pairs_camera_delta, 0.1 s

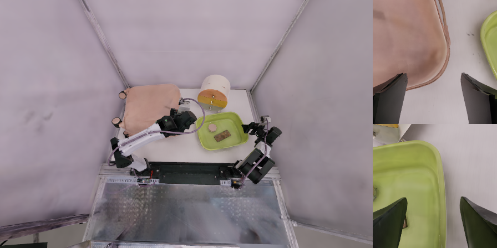R 434 6 954, -25 -70 67, 96 -6 28, 64. L -37 -29 807, 4 -46 88, 98 19 6, 65. Camera 969, 0 -49 -87

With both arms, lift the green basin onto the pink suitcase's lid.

R: rotation rx=+0.0 ry=+0.1 rz=+0.0 | L: position x=+25 y=+6 z=+9 rotation rx=+1.3 ry=+2.0 rz=-7.3 grip=-1
